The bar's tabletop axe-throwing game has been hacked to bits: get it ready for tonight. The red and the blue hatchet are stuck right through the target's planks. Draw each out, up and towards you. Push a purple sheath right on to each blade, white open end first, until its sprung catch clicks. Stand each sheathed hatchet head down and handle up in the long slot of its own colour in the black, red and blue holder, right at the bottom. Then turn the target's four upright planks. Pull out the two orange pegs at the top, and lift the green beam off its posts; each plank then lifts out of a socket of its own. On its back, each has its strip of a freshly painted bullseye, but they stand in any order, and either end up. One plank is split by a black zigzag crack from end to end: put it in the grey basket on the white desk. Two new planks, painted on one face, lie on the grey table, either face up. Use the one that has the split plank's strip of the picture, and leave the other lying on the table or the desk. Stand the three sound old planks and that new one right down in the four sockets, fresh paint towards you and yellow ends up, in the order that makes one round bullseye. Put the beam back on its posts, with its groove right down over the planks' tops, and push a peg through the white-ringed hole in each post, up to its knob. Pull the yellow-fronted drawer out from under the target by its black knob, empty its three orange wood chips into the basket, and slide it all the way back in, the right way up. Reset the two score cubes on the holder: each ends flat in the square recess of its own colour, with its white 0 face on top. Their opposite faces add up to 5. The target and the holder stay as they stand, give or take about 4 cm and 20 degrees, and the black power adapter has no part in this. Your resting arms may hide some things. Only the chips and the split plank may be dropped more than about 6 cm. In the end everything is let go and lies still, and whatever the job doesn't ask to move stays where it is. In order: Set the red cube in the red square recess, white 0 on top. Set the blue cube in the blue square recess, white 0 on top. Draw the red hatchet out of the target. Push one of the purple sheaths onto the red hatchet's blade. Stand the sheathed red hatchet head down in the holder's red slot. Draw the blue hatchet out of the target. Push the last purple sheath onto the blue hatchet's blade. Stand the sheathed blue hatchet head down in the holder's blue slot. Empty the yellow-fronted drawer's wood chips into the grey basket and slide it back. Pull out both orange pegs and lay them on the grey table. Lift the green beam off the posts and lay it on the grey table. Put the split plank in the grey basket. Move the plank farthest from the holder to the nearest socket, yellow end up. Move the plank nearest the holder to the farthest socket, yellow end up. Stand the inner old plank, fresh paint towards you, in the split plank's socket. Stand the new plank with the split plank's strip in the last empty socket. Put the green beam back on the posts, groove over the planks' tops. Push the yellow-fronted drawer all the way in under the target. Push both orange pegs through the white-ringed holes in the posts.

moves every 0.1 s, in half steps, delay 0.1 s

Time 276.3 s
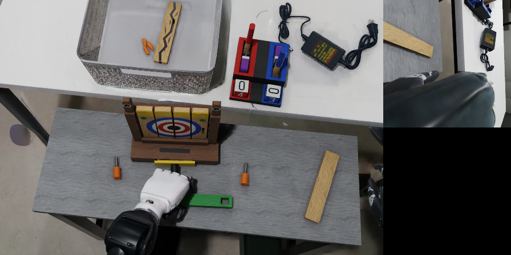C570 R600711303469555577512421561025e617703195 L505735297525597499531493595045e459711220

L502512502
L502514500
L502510500
L500504500
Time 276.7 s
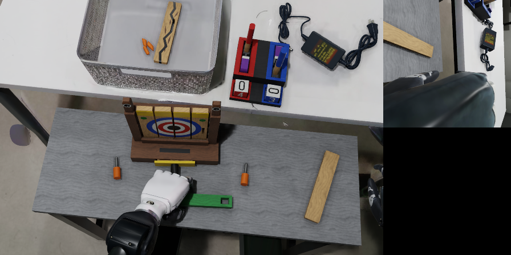C570 R600711303469555577512421561025e617703195 L504737297525597499531493595045e459711219

L498500502
L500500502502500500460
L500498502502500500460
L502498502502500500479
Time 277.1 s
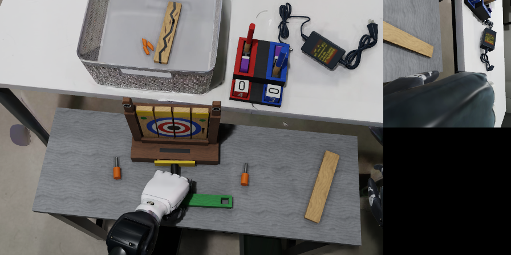C570 R600711303469555577512421561025e617703195 L505738297525597499531493595026e459711219

L502498502500500500481
L502498502500500500481
L500498502502500500481
L500474502
L502448504
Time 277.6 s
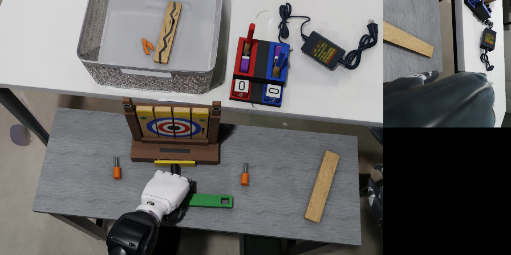C570 R600711303469555577512421561025e617703195 L505737297525597499532493595026e458710221

L513434509502516498490
L524428513502534498490
L528426515503552506490
L532424516505562509490
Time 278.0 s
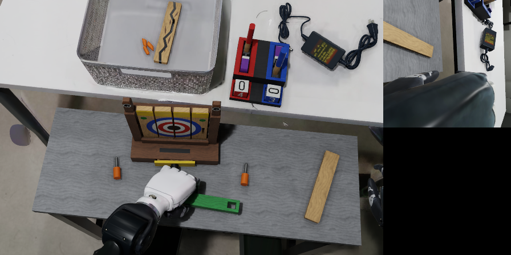C570 R600711303469555577512421561025e617703195 L509726295525596490551496586026e454708232

L528416515507568509490e439444648
L521410508505568511490e426418662
L498402500502566520490
L491390493499566522490
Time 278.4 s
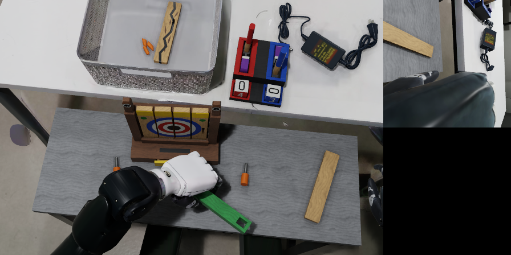C570 R600711303469555577512421561025e617703195 L515709291513597478586500551026e444694258

L486378487494554519490e446328657
L486368484488540518490
L499364490481512508490
L517362494476488503490
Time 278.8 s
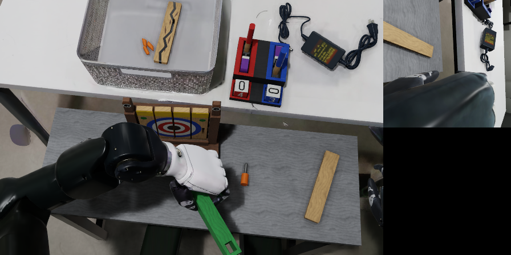C570 R600711303469555577512421561025e617703195 L514685285497593463596512524026e436668282

L523398509484474498490e501408544
L521434528494466497490
L515460539498466496490
L511474541498466498490e441256513
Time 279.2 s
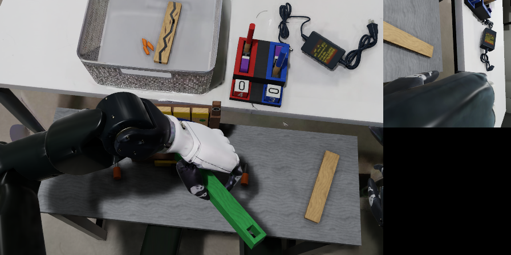C570 R600711303469555577512421561025e617703195 L520671285510586449592512538026e435646290

L487482574511454509490e462250500
L479480595517448508490
L468484606523448507490
L468488606523448505490e523370477
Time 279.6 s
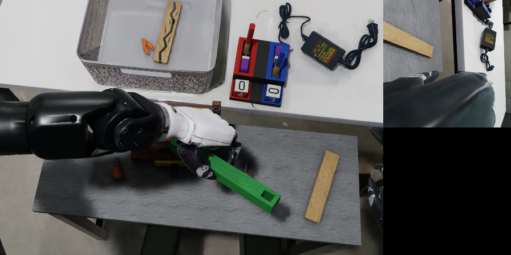C570 R600711303469555577512421561025e617703195 L519669300525588459574510567026e430613290

L459494597521454510490e528396479
L454490590523462509490
L456494574519468508490
L457498563517472508490e521454489
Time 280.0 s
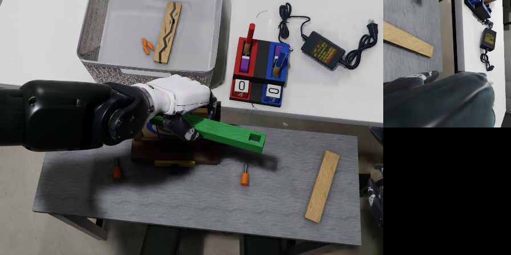C570 R600711303469555577512421561025e617703195 L511670317530593479550504586026e434597287

L458500555515478508490
L461498549515480508490
L461504545515480506490e522474495
L457508543515482508490
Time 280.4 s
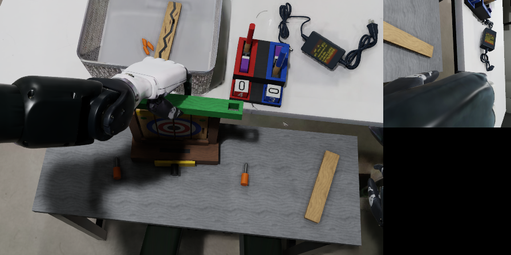C570 R600711303469555577512421561025e617703195 L502671328528596493535496594026e436593286

L475512527509490507490
L489518511504494504490e525492505
L498512502e523492503
L502504500
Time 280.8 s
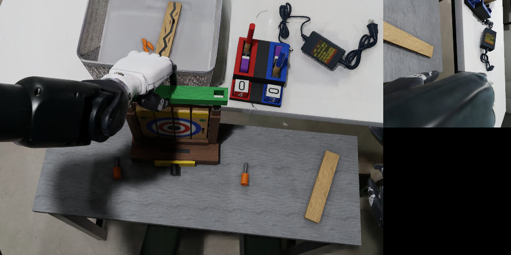C570 R600711303469555577512421561025e617703195 L497675332524597499530494595026e439591286

L506494501
L504496502
L504496500
L504494500
L502496502
hold
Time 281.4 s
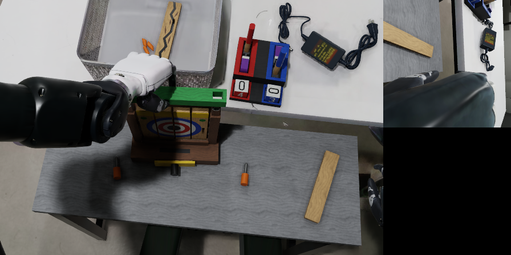C570 R600711303469555577512421561025e617703195 L498674332525597499530493595026e440591286

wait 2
L500504498496500498490
L498510498494498499490
L496514498
L498514498e530486502
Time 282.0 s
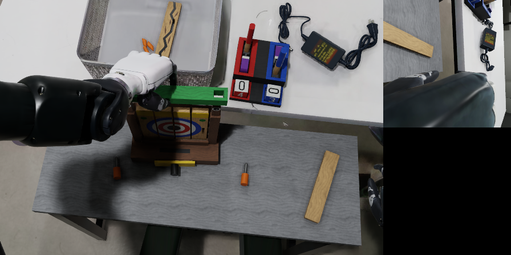C570 R600711303469555577512421561025e617703195 L498674332526597499530494595026e441590286

L500512496e530484502
L496506498
L502496502
hold
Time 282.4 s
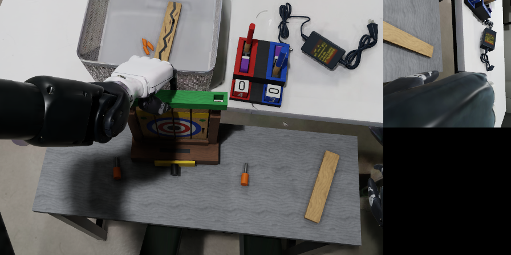C570 R600711303469555577512421561025e617703195 L498676331525597496530496595026e444589287

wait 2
L498500500
L496500502
L496500502
L496500500e512490499
Le512490499
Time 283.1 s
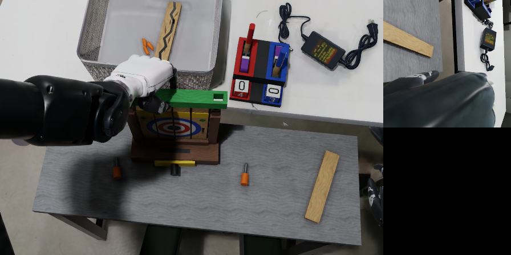C570 R600711303469555577512421561025e617703195 L498676331526596496529496595026e444589286

hold
L502504500
L500508500
L498512498
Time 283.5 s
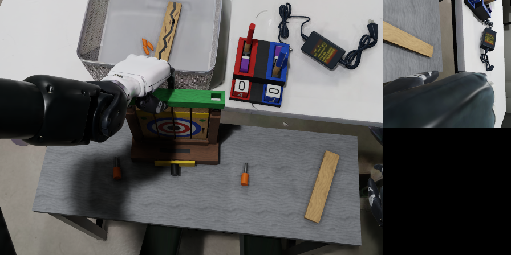C570 R600711303469555577512421561025e617703195 L497676332525597497529495595026e445588286

L500512498
L500516496e515504506
L498518496e515504506
L498520496
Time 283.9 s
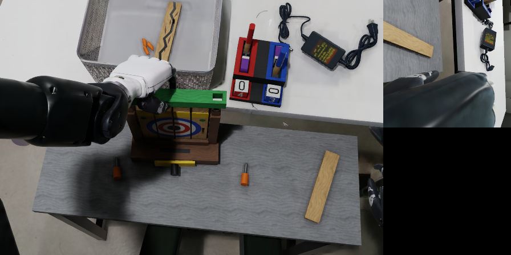C570 R600711303469555577512421561026e617703195 L498678332526597497530495595026e446589287

L498520498
L498522498
L498522498
L498522498
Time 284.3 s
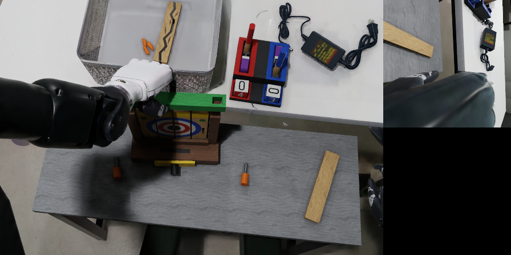C570 R600711303469555577512421561026e617703195 L498680332526597498530494595026e447591288

L498522498
L498522498
L498520498
L498520498
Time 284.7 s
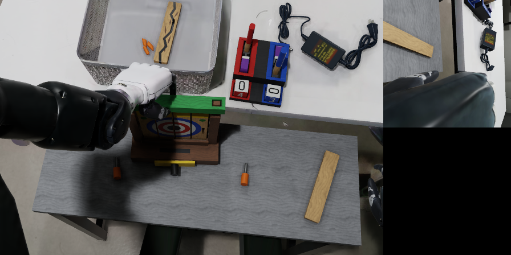C570 R600711303469555577512421561026e617703195 L498683332526597497529495596026e448593289

L498520498
L498522498
L498522498
L498520498
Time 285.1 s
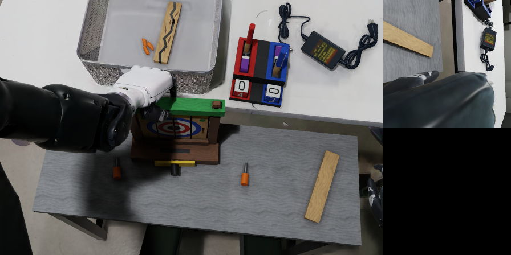C570 R600711303469555577512421561026e617703195 L498686332526596497529495596026e448595290

L498520498
L498514498
L498510498
L498504500
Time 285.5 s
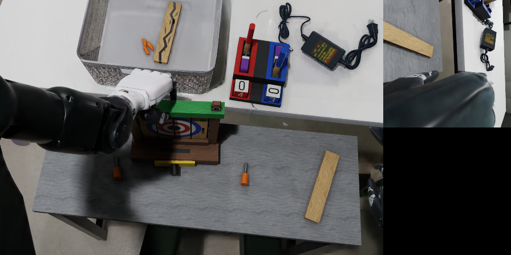C570 R600711303469555577512421561026e617703195 L498688332526597497529495596026e449597291

L500504500
L500504498
L498504498
L498504498
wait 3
R485510506498496496500 L500500500500500500525
R469522510495492493500 L500500500500500500525
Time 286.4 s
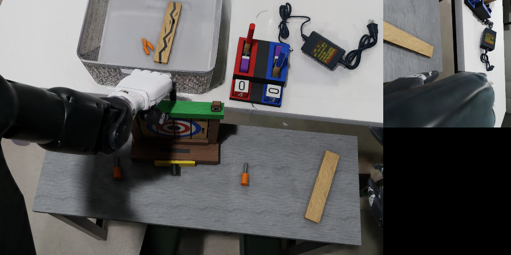C570 R599712303469556577510422561026e616704196 L498689331526597497529495596026e449597291

R434536518496486480500e458532521 L500500500500500500516
R407538527498482470500e439544531 L500500500500500500505
R374540527502480466496 L502474500
R362532528505478459500 L504450500
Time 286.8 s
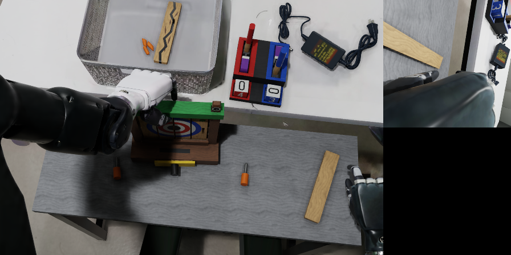C570 R583721306475565572484424563026e610709200 L498689331526597497529495596038e448596291

R360516523509478455500 L521436508506506485500
R363506516510478450500e415540534 L537430520515512472500
R363500502510478450492e405540517 L537430522526518461500
R356508489507480457492 L531426525533518454500
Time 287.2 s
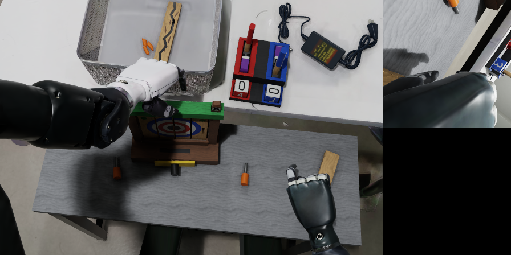C570 R558724308492567573445435553024e598715206 L505674333541591503537480591038e442595288

R361510480505480461493 L492436517539512453500e404556487
R375508480506482463500e427520511 L459444511545508454500e391574483
R389512483506482465500e431516510 L417474480550500460500
R391520481502482470500 L392502452553494470500
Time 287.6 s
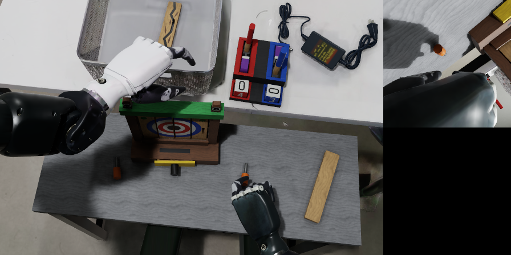C570 R534727303502565576421454541016e585719209 L502660334570567527533437570038e425607285

R408522485501484472500 L402536421542490479500e374630436
R423516493503488473500 L417558409533488488500e364664407
R434512502505488475500 L433564413521480487500
R436512502505488475500e488496554 L444566420515476490500
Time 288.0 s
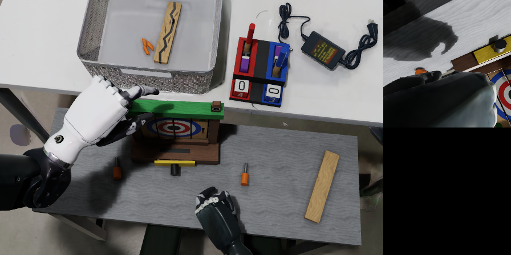C570 R519732300508563577410472532016e578720213 L489664318575548546523416549038e407628274

R444510507507490475500e496494565 L459560444505478493500
R452504516511488473500 L468548471498480496500
R454500523513490472500 L479530492500484500500
R448504520513488472500 L482526500498486502500
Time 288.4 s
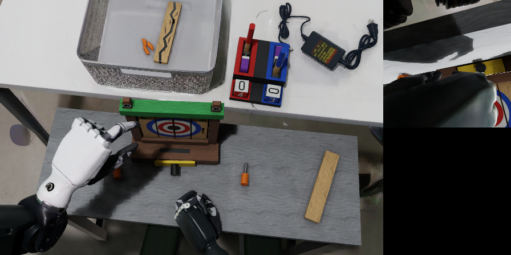C570 R509736300515557581404489525016e575719222 L484671311572542556517412545038e398650259

R450504522511490475500e481484575 L463542508494476503500e490626378
R455500527511492477500e484478584 L452552516492468503500e508628378
R467488542514492480500 L434564524489462505500
R477482545513494486500 L427572527485462508500
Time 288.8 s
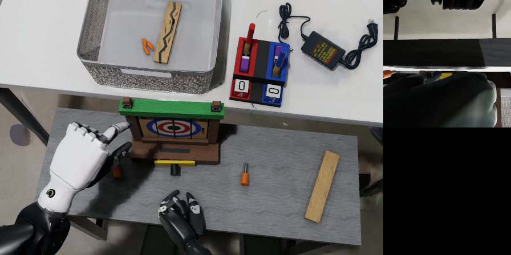C570 R502739304519549585402505519016e572717232 L478678314559546566513413548038e398671240

R483486526507496493500 L422570523485464510500
R489492509e503482544 L422566519485466510500e533562424
R492494503e509480545 L410568509483464512500e531552422
R499488512 L397572500482462514500
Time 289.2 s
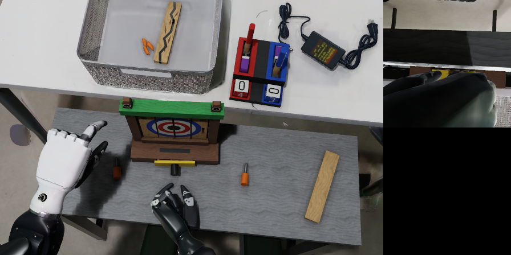C570 R498738305518547586402507517016e570715238 L463690319538556573509419558038e403682225

R506490515 L406562489484468514500
R503498506 L418548484486474514500
Re508482535 L446528486491484507500
Re509480539 L469516492494490503500
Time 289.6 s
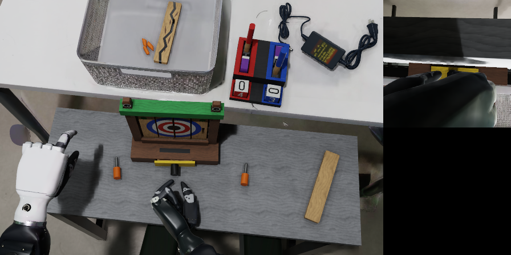C570 R499738305518547586402506517016e571713242 L448699317521565573506424565038e406687215

R503490512 L479510494496494502500e521520473
R505494507 L479510494496494502500e527524473
R499506494 L485508496
R499506494e502492516 L492506497
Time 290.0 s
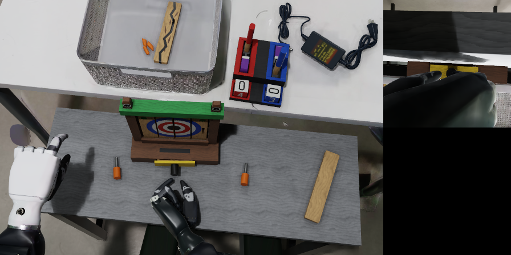C570 R499736307518545587402507517016e571711245 L445700316517566573505425566038e408689211

Re502492514 L496502500
R502498504
hold
hold
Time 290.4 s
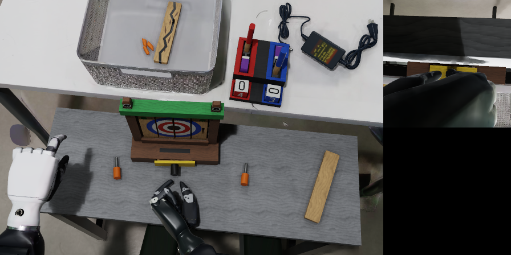C570 R499736307518545587402507517016e572711246 L445700316517566573504425567038e409689211

hold
hold
hold
hold
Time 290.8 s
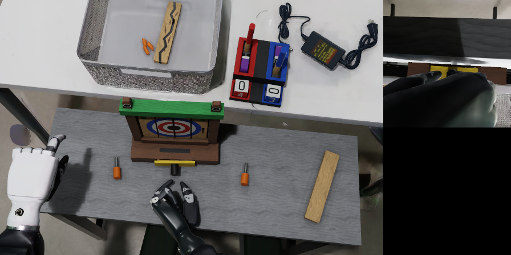C570 R499737307519545587402507517016e572710247 L444700316517566573504426567038e409689211

R500500504
R501500510
R500500516
R499498512
R497498510
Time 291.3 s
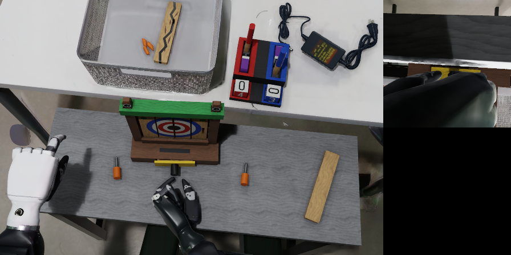C570 R500737309520545587402508519016e572710248 L444700316517566573504426567038e409689211

R495498511e500490516
R495496513e498490516
R495494509
R496494504
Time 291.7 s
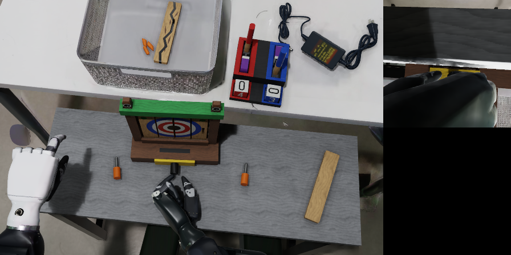C570 R500737310519546587402507517016e572709250 L444700316517566573504426567038e409689211

R500500500
hold
hold
hold
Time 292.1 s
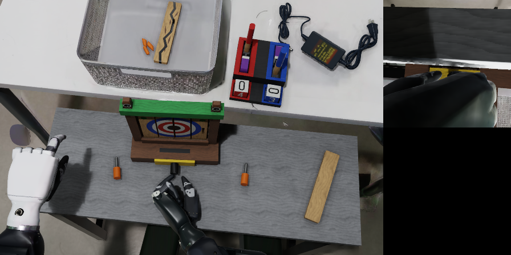C570 R500737310519546587402507517016e572709249 L444700316517566573504426567038e408689211

R499500478 L506504501503504510500
R501500456 L512506503504508518500
R521496469496502502500 L528516499508520533500
R541494491495504505500 L540524497512528549500e509508505
R564486511498504502505 L538538496511532557496e511510507
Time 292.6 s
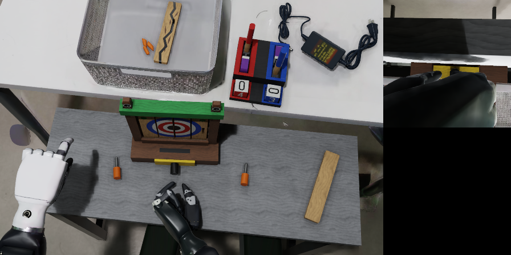C570 R502736306518547587402504518016e576709248 L449704315510566575532427560038e408689212

R570484514498502498505 L530550495509530555500
R582474509498498498510 L526550495509532557500
R591462503498496500508 L530546496509534559500
R602468498498498500511 L532542500509536559495e490490535
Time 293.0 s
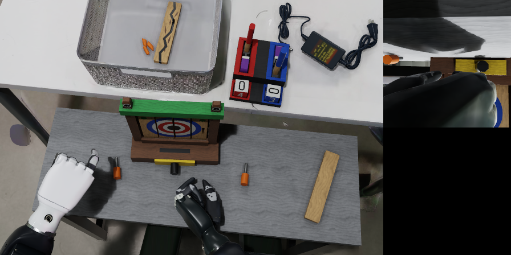C570 R516731307517549585402503518018e589706248 L455715313498563578571446545038e407688216

R606476496498500500510 L536540502511536559495e493492541
R601498502498502502506 L534536502511534555500
R594514511498506502500 L534536500511534555500
R568528510498506498500 L525534503510528547500
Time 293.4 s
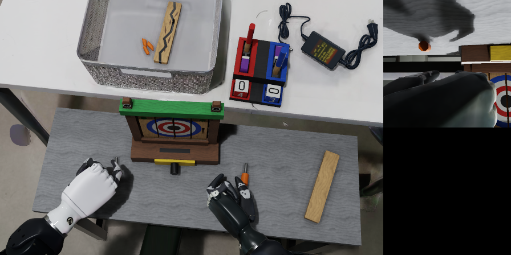C570 R533727308516550585402500519024e603702245 L462724312493554584595479521036e406686223

R541534503e518510462 L520532502507524539500
R516522498e504518465 L516530502505518528500
R505516489 L514528502504512518500
R497510488 L508516501503506508500
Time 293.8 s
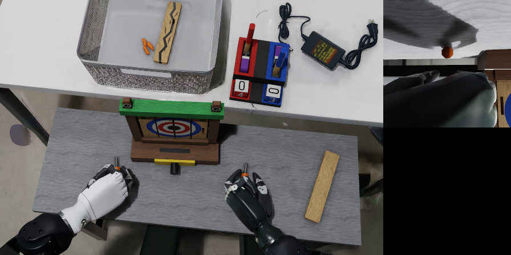C570 R539731309519551584402501521024e607702241 L463731312492549587600500509036e405685228

R495502495 L508504499
R496502496 L506498499
R496502496 L504498502
R498500496 L504498500
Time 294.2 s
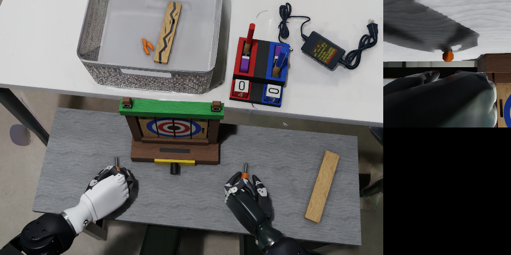C570 R538732309518551584402501521024e607702241 L464732312492550586600501509036e406686228

L504496500
L504498500
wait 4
R498512500 L500512500
R498522500 L500522500
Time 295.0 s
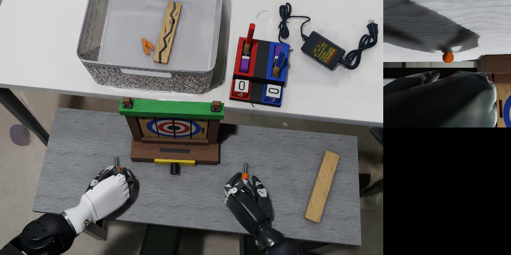C570 R538732309518551584402502520024e607703240 L464732312493549587600501508036e406686229

R500526498 L498526498
R498522496e487520475 L500522498
R496516498e489520473 L498516498
R497522492 L500514498
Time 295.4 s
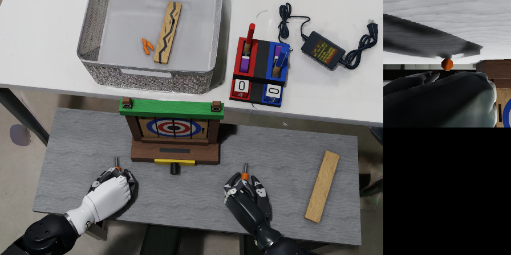C570 R538735310518550585402501520024e606705238 L464736312493549587600501508036e408687228

R495522493 L498514500
R498518496 L498516500
R498510498 L500510500
R498504498e494510485 L500506500
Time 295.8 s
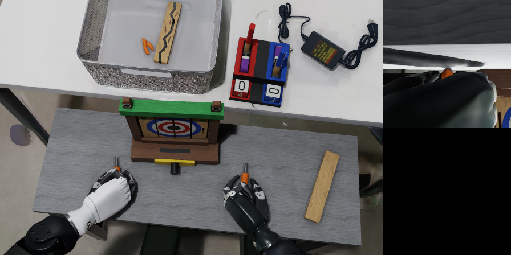C570 R538739308518551584402502520025e604706235 L464739312493549587600501508036e409688228

R496500498e494510485 L498502498498498500500
R495504495 L496502498498498500468
R495504495 L498502498498498500468
R498502498500498502471 L496504498498498500493
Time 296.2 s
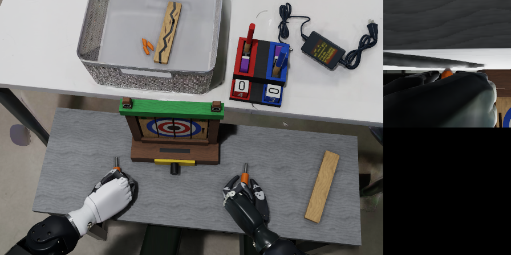C570 R538739308518551584402501520025e604707234 L465739312493549587600501508014e409689228

R498502500500498502471 L496504498498500500493
R500502500500500500491 L496504498498500500493
R502500500500502500491 L496502498
R502500500500500500491
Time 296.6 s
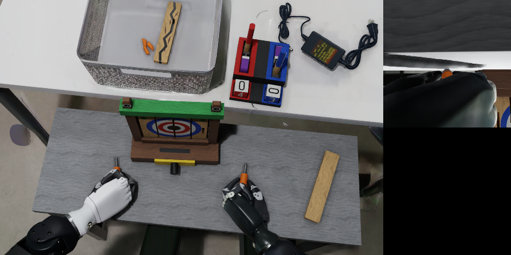C570 R537739308517551584402501519015e604707234 L465739312493549587600501508014e408688229

hold
R502478502 L500480498
R504454504500502500491 L498456498
R491420509504498502491 L506422503506502499493
R476400517508496501491 L511400511510504501493
R457378515512492501491 L523386505512508501493
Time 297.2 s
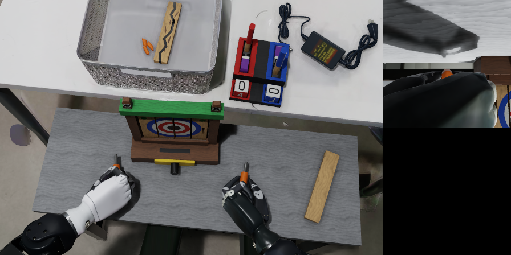C570 R536728308517551584402501519015e605705237 L466727311494549587600500506014e405684229

R447366512514488500491 L529380503514512500493
R445366509514486500491 L528378501514512500493
R447368508516488500491 L526380499514510500493
R451380508516488500491 L524388501514508500493
